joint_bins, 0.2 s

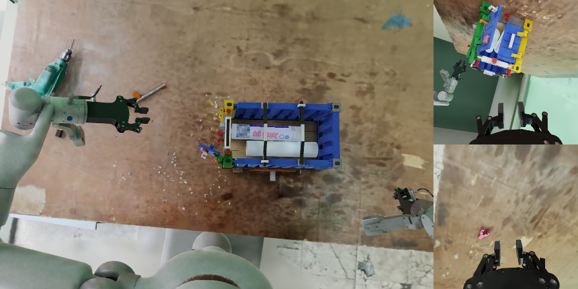R joints 28 111 -35 -111 4 -20 72, 300 -479 170, 11 -10 -99, 85 52 5, 24. L joints -114 79 108 -93 106 -35 69, 405 241 306, 17 -85 -49, 88 36 -31, 21. Camera 265 32 1150, 12 2 -99, 16 -99 0

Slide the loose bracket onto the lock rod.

125 126 134 138 129 131 135 88 128 128 128 128 128 128 128 79
